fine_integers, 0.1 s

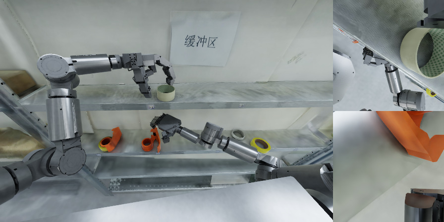R 521 -51 116, 16 8 -98, -95 -27 -17, 106, tips -59 -36 150, -94 -157 147, -69 -176 144, -6 -90 63. L 450 -21 480, -37 -23 -90, 76 -64 -15, 102, tips -59 59 143, -83 172 130, -62 199 127, -11 105 32. Base. Head -8 40. Camera 53 -6 692, 76 -11 -64, -14 -99 1
52126,-5110,11630,-23788,17925,-1174,10612,-5938,-3576,15037,-9380,-15667,14725,-6901,-17580,14437,-573,-8990,6345,44958,-2132,48016,27185,13173,-6796,10235,-5909,5852,14287,-8296,17224,13009,-6159,19923,12715,-1116,10484,3207,0,0,0,-1365,6972

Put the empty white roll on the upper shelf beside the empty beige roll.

52125,-5106,11628,-23789,17926,-1174,10890,-5936,-3601,15031,-9344,-15613,14725,-6867,-17526,14440,-568,-9002,6385,41110,150,47048,28226,11689,-6724,10499,-5908,5908,14266,-8282,17200,13011,-6147,19900,12721,-1111,10484,3222,-8,-6,3,-1356,6968
